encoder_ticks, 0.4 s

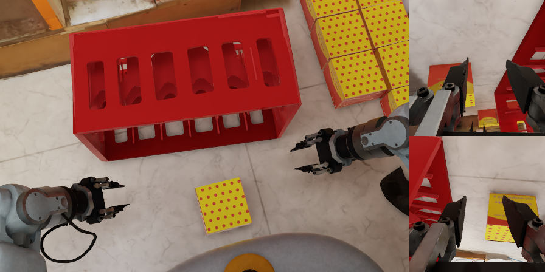R joints -68 60 18 86 151 -5 63, 320 -174 117, 12 54 -83, -99 4 -11, 38. L joints 62 -58 -18 -81 -152 9 -67, 334 210 116, 7 -53 -85, 99 -4 10, 37. Camera 162 73 1227, 23 -6 -97, -24 -97 0
1279,2733,2258,3032,3763,1992,2763,38,2755,1387,1845,1124,323,2151,1288,37

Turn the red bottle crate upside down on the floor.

1314,2747,2324,2997,3769,1963,2833,29,2688,1390,1801,1199,306,2214,1210,29
